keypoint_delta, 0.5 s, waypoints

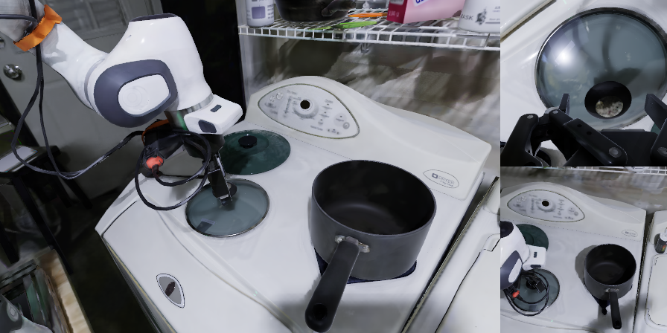R -88 384 470, 16 99 4, -24 0 97, 88. Camera 433, -5 57 82, 100 8 0

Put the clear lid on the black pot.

R500500501491499539511499461
